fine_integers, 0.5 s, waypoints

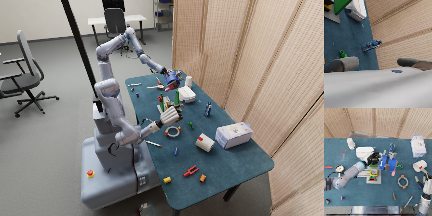R 384 -294 257, 77 57 -29, 47 -19 86, 63, tips -12 98 123, -24 150 135, -28 82 82, -48 88 81, -64 89 70. L 470 -44 318, -9 -99 13, 89 -14 -44, 2, tips -18 111 96, -2 118 131, 8 89 66, 27 85 67, 45 85 61. Camera 66 -923 873, 24 73 -65, 95 -32 -1
38401,-29383,25659,14731,17890,16580,6336,-1192,9770,12296,-2404,14999,13504,-2799,8193,8199,-4786,8757,8100,-6419,8936,6990,47005,-4396,31773,9597,13991,-16899,235,-1797,11127,9620,-228,11828,13055,816,8869,6635,2724,8545,6726,4500,8468,6081

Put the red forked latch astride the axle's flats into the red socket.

36975,-34427,21388,17778,16406,16059,4596,-1079,10161,11910,-2427,14476,13499,-2799,8193,8199,-4786,8757,8100,-6419,8936,6990,47476,-3546,31403,12332,14639,-15581,0,-1796,11122,9637,-228,11830,13056,816,8869,6635,2725,8544,6730,4500,8468,6081
